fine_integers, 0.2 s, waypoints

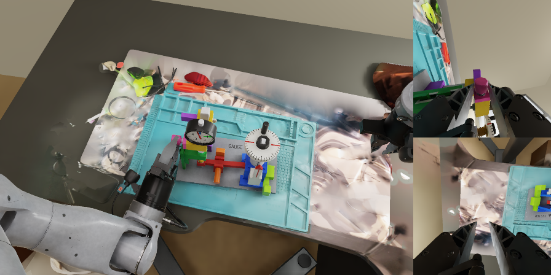R 442 -275 169, 2 -1 -100, 0 100 -1, 22. L 411 155 138, 96 -22 19, -20 -1 98, 25. Camera 83 40 790, 47 7 -88, 16 -99 0
44194,-27473,16944,72,31248,-80,2152,41080,15489,13775,11873,8862,11555,2528

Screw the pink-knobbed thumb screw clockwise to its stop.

44181,-27469,16949,81,31245,-84,2265,41161,15481,13870,11854,8900,11572,4410
